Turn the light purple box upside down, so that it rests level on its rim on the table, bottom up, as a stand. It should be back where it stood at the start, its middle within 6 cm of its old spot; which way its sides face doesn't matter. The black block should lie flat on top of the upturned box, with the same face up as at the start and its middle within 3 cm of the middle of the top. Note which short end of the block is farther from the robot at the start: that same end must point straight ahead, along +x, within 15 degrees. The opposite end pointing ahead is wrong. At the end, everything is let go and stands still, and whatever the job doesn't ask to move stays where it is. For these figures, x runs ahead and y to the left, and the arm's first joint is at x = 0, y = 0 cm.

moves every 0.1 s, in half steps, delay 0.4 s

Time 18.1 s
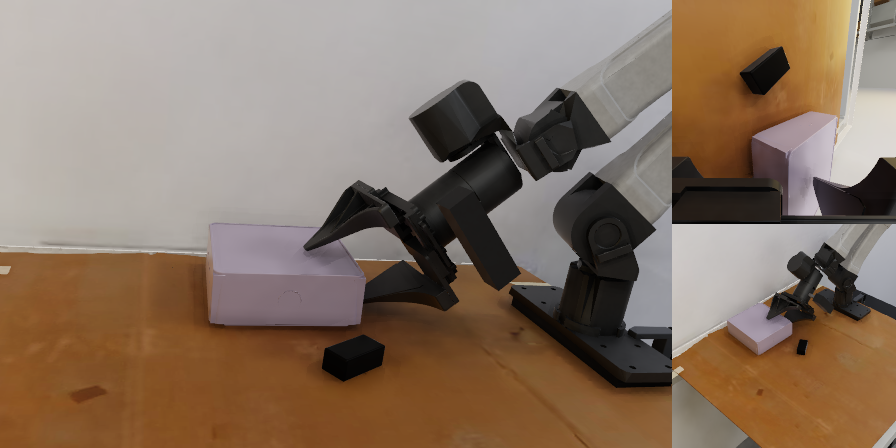C516 R511561401432569474433428482073

R482418508519498477500
R476428507517498493500
R479452508511498503500
R483476507510498508500
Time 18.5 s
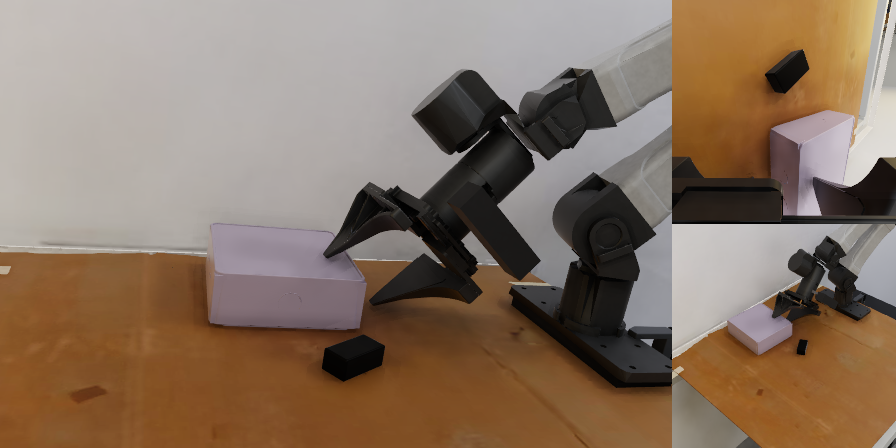C516 R516560402446581479421442479072

R478478506507498512500
R466470506506498518500
R460466503506496522500
R459466501504496523500
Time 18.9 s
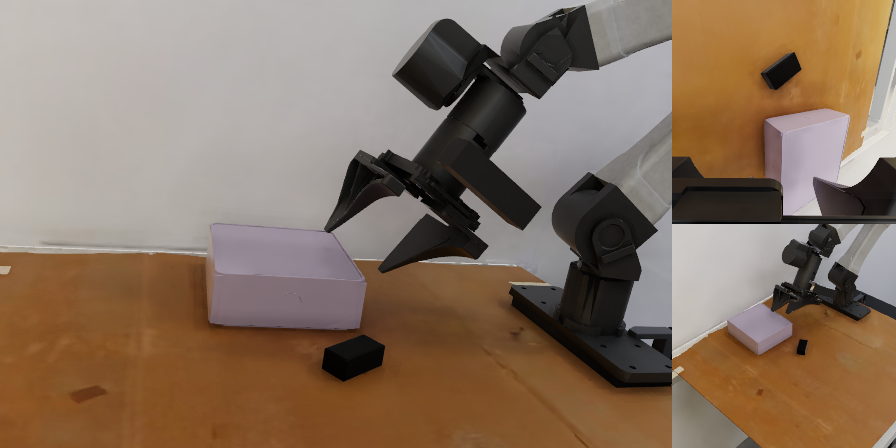C516 R518554402456588482415452477072

R459466501503496521500
R462470499502496520500
R468474500501498518500
R477480500501498513500
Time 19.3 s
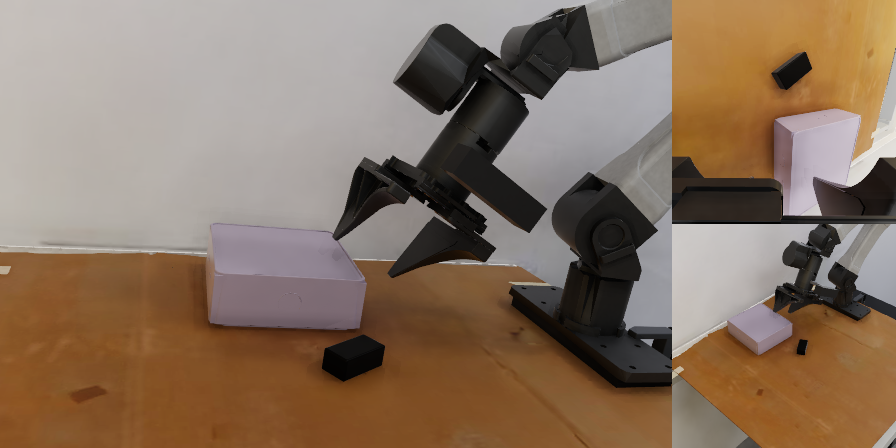C516 R518555403456588483415454476072

R486486499500498507500
R496492500
hold
hold
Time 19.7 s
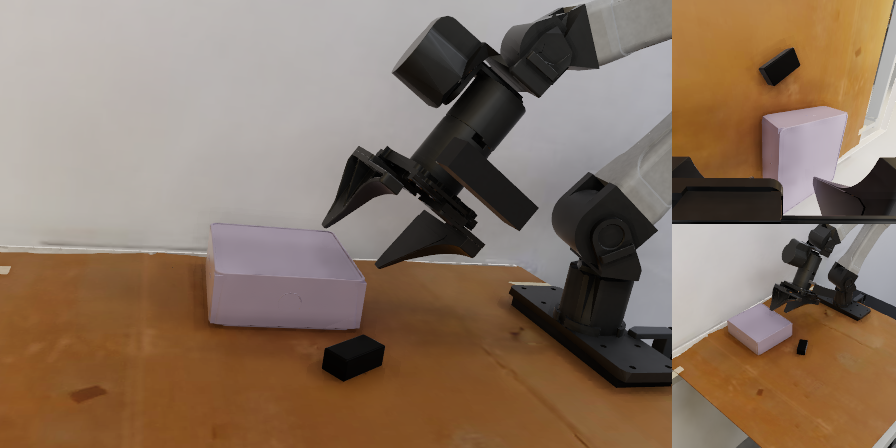C516 R514552403450585484419448475072

R504504500
R504504500
R503504498
R503504498
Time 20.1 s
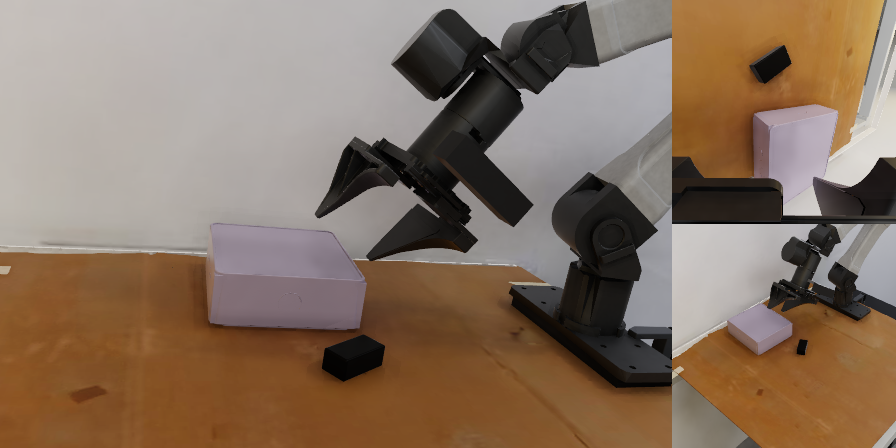C516 R513550403448584484420446474072

R503504498
R504504500
R504504500
R503504498
R503504498
R504504500
R508492479506492490500
R511478459512482481500
R513474435517476474500
R516480428521478472500
R524498446519486473500
R532512451521490469500
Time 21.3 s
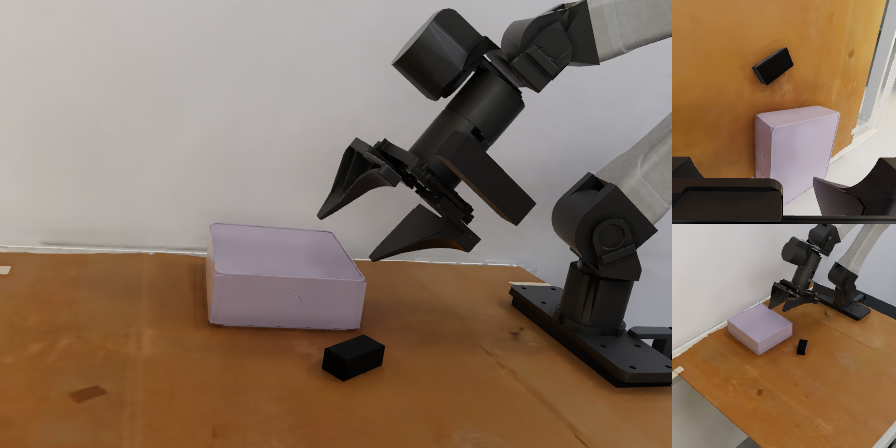C516 R514549400452586482420449469072

R529514451524490470500
R520510456521492476500
R516514451521488476500
R514520457523486475500
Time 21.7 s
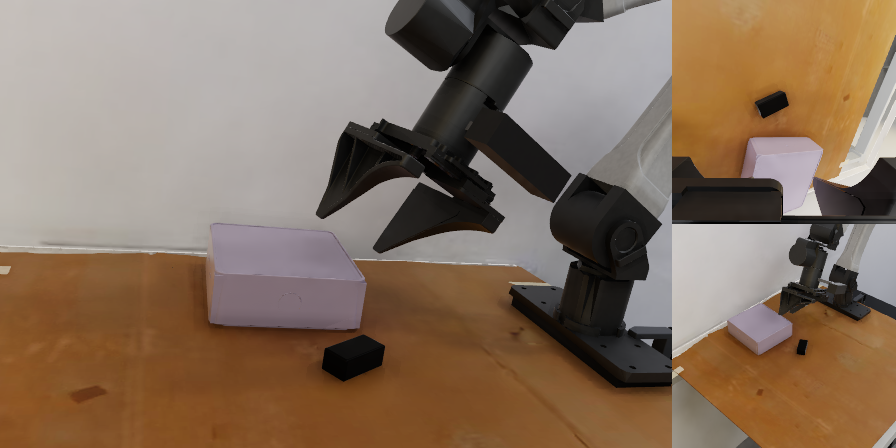C516 R515545386466592481421461452072

R509520472520490479500
R506528475520486479500
R506532487518486480500
R502532487517484481500
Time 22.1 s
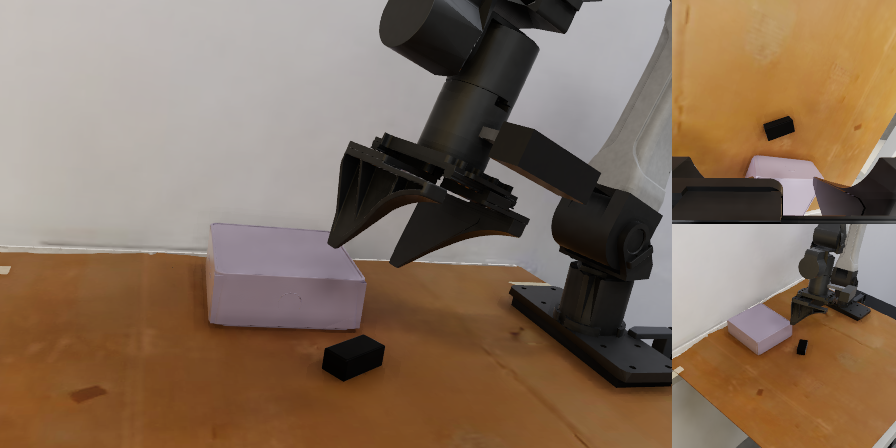C516 R517547376481597487423477440072

R501534490514484485500
R501530495512484488500
R500528496510486489500
R498524497509486492500
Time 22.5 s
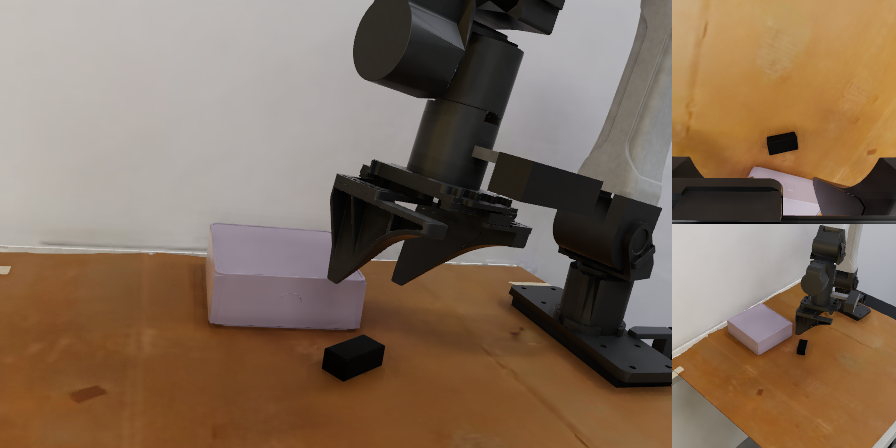C516 R518551372493600494426491434072

R497522495508488493500
R497520495506488494500
R497522495506488494500
R497520495506488494500
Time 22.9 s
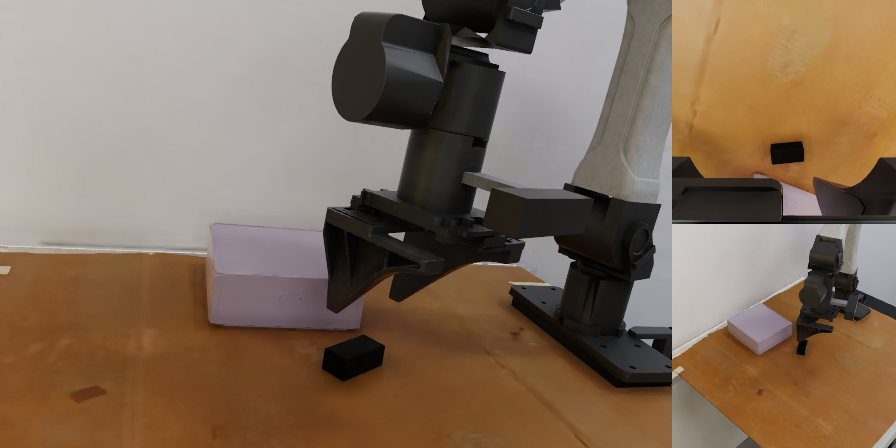C516 R518555372500600498429499429072

R497514495505492497500
R494508494502494499500
R495504496
R495504496
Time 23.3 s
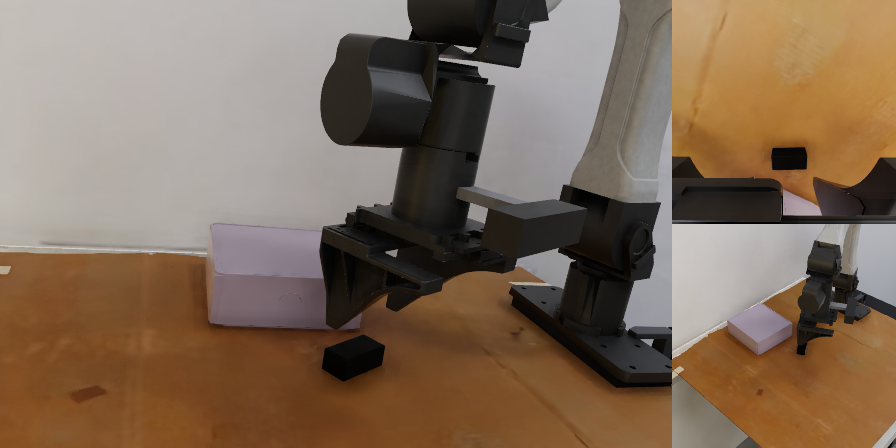C516 R518558372504600501433503426072

R497506495
R497506495
R498504497
R495504496
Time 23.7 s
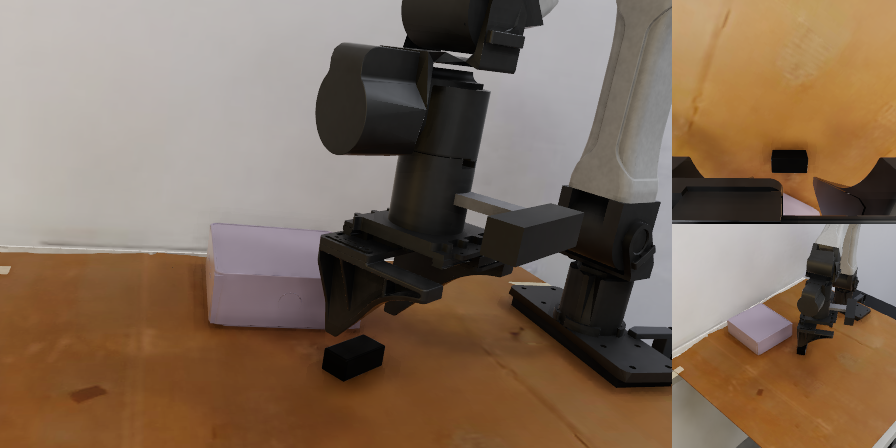C516 R518558372505600501434504425072

R495502496
R495500496
R496500498
hold
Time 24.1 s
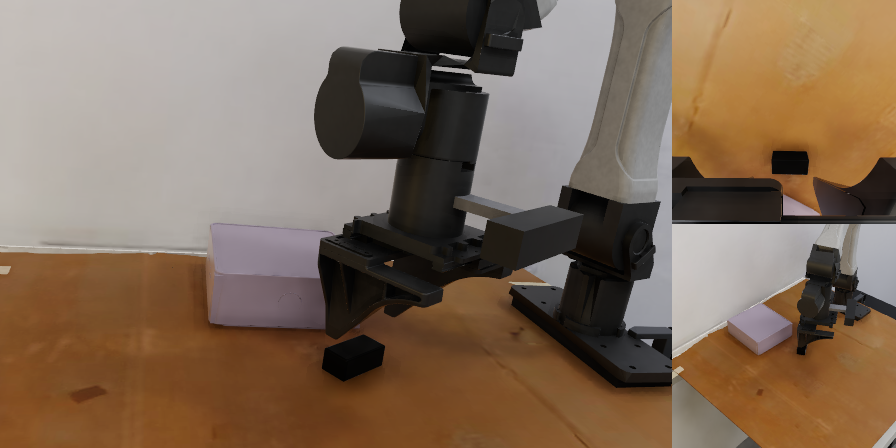C516 R518559372505600502434505425072

hold
hold
hold
hold
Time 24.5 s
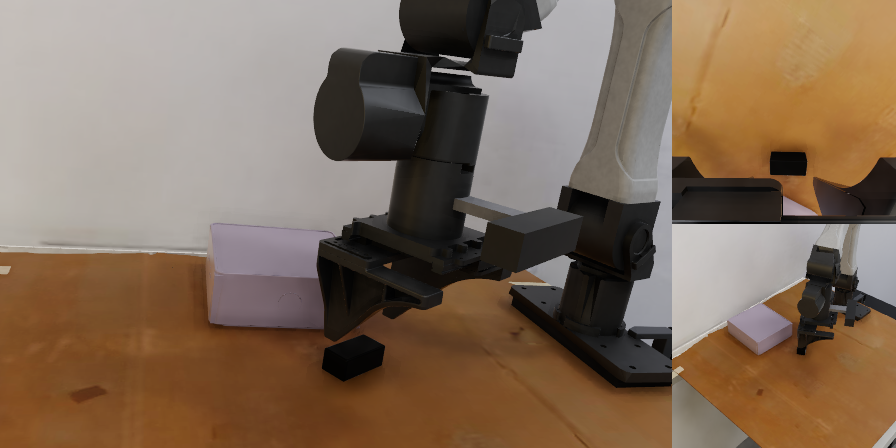C516 R518559372505600502435504424072

R497512499
R495520496
R495528496502502499500
R498522497
R502522499
R504520502
R506524506
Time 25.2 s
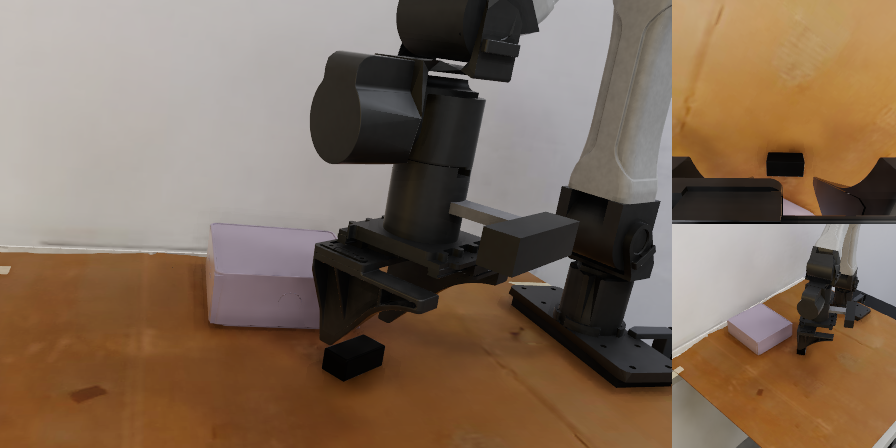C516 R517560371504600501435504424072

R510528508
R513532511
R513528511
R512520509
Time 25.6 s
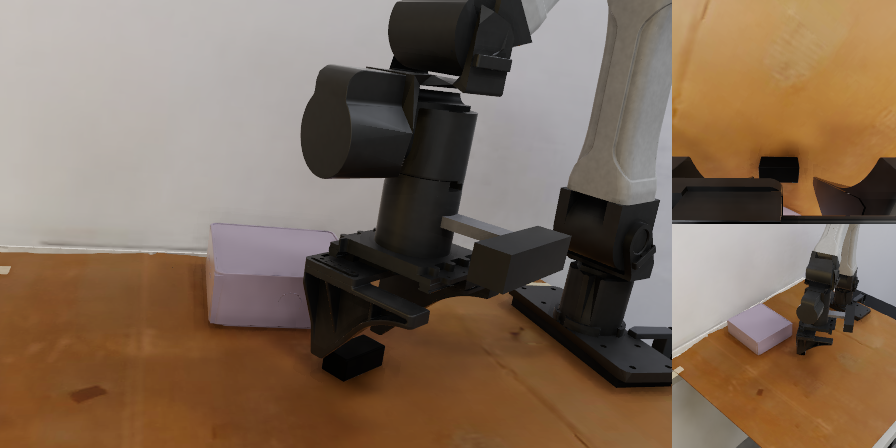C516 R515562369503600501435503424072

R511514510
R511510510
R513512511
R513510511
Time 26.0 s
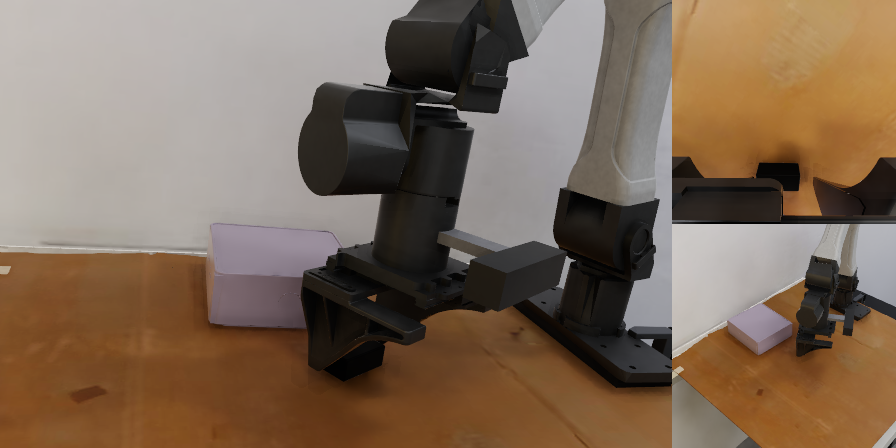C516 R515565370504600501435503424072

R513510511
R509506507
R505504504
hold
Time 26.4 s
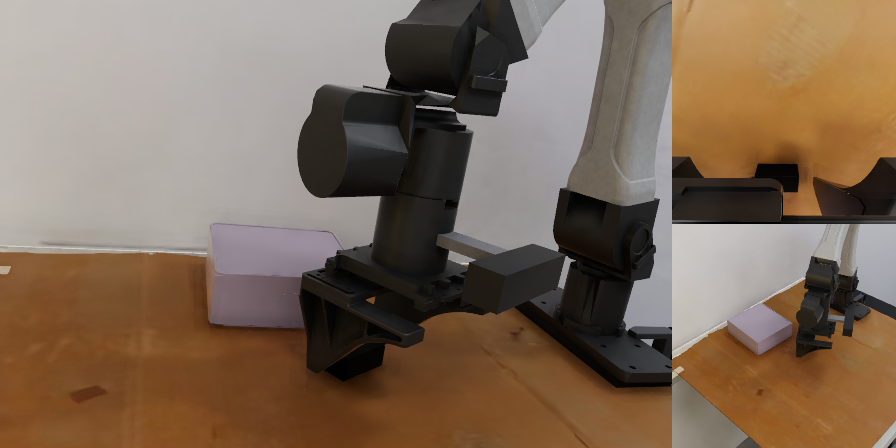C516 R516566370504600501435503424072

hold
hold
R501500502500500500460
R501500502500500500460
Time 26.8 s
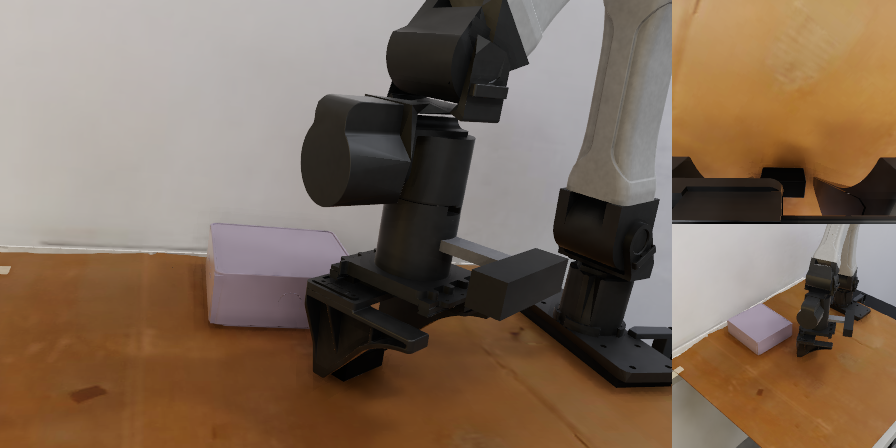C516 R517566370505600502435504425072

R500498500500500500460
R498498501498500501460
R497498499498500501460
R497498499498500501460
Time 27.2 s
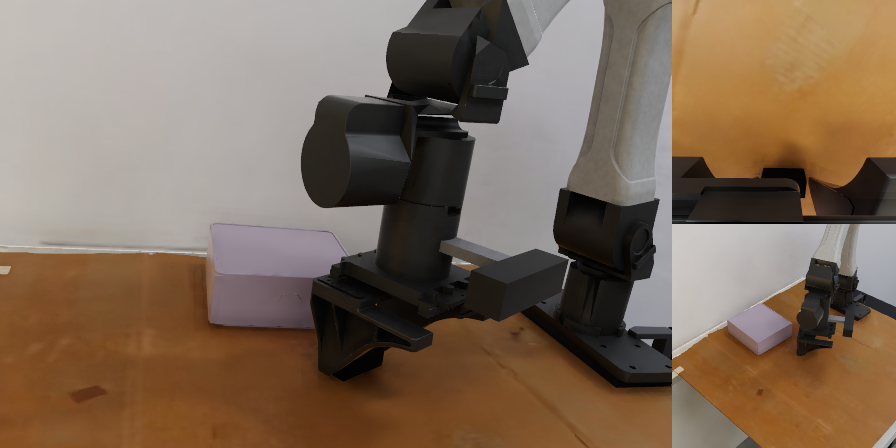C516 R517567371505600502434505425047

R498466501
R497432502
R489394513498504501490
R477366525498508504490
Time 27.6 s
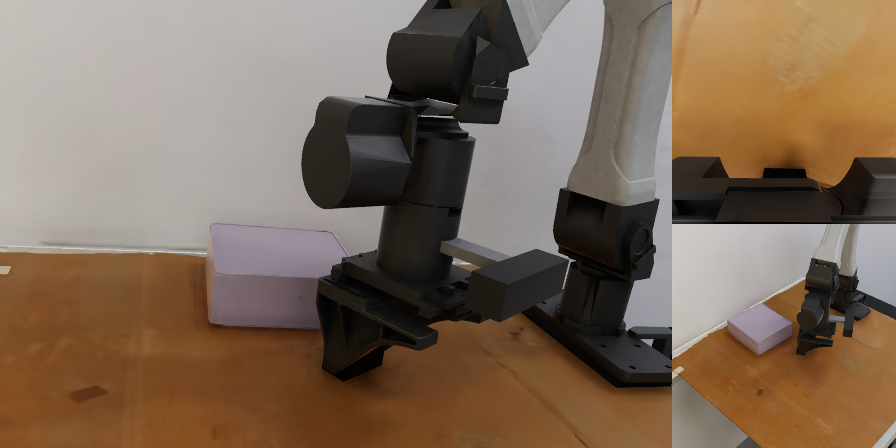C516 R517567371505600502434505425047

R469382546498518504490
R473414569501526497490
R482446576505526493490
R480464577504530491490
R470474576501532495490
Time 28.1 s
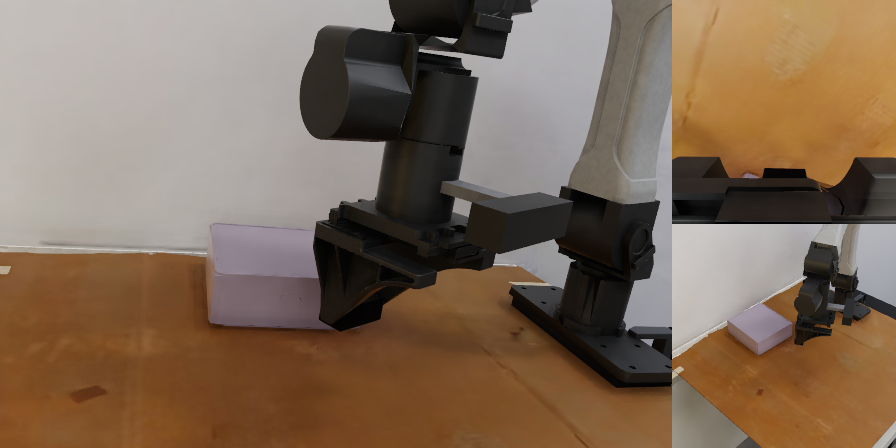C516 R512551372502600500430501428047

R470482567502528496490
R467492566501532497490
R465496567501534497490
R466498557500532500490
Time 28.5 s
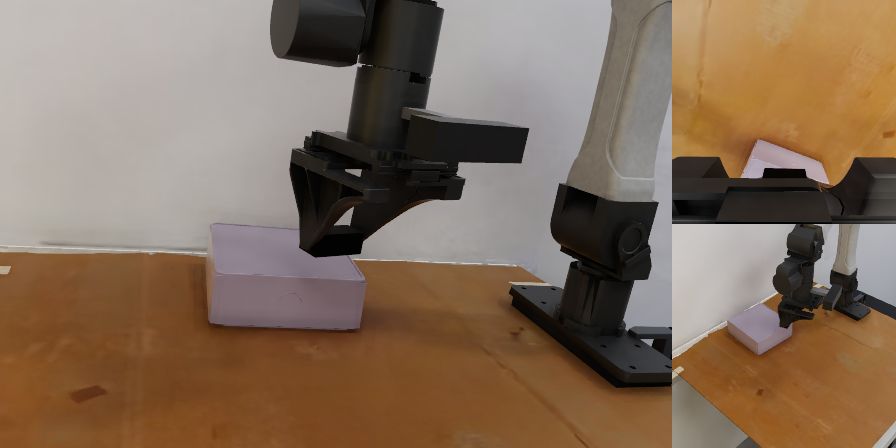C516 R508544384504600500419503442047

R467504554500530500490
R471508542501526502490
R468510540499524503490
R472504528500518504490
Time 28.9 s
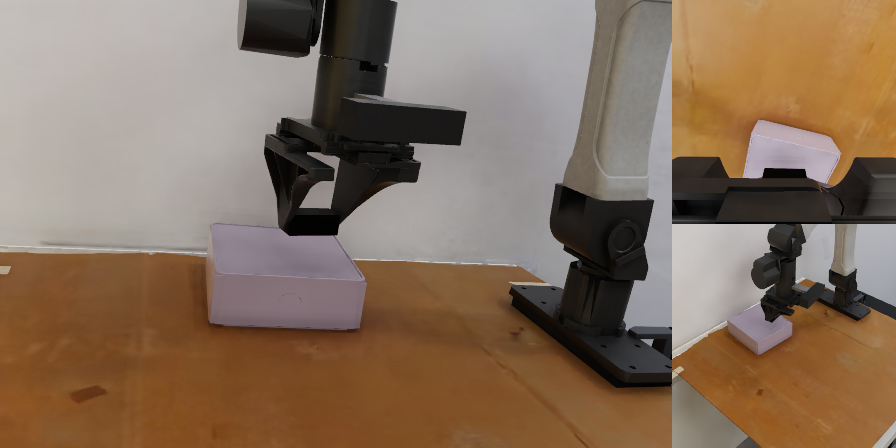C516 R503545395506600500410505457047

R474506520499510505490
R477508511500504507490
R478512510499504505490
R483514510
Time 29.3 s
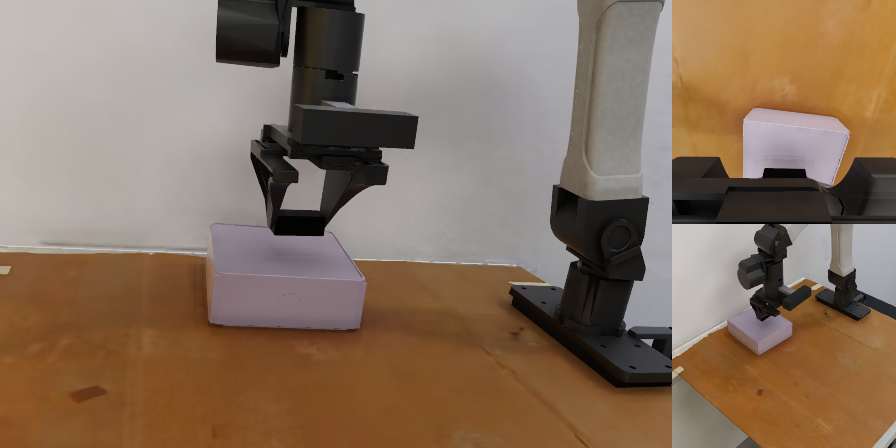C516 R501548400508600500406507468047

R490518511
R493520509
R497522506
R496522505
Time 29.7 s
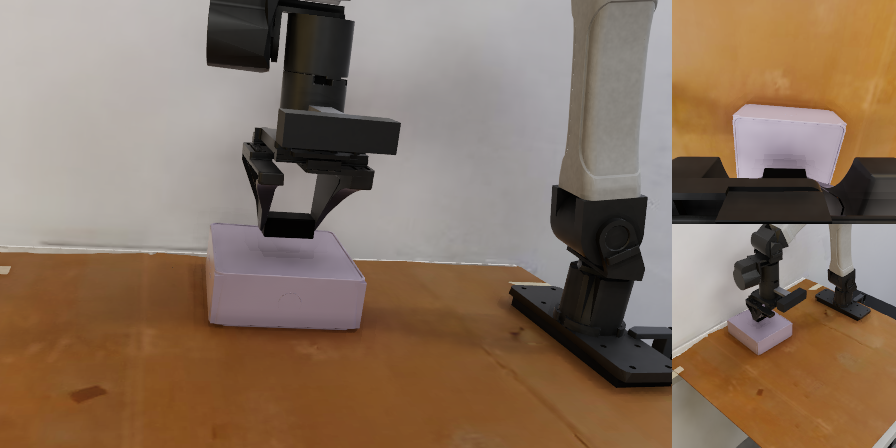C516 R498549401506600499405505469047

R496516505
R494510506
R494506506
R496506505
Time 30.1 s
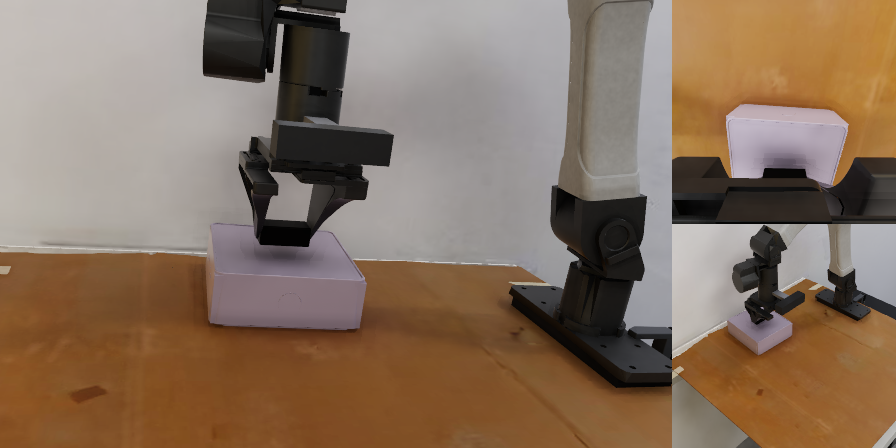C516 R498552402505600499405505470047

R499504505
R499504505
R500504504
R499504503
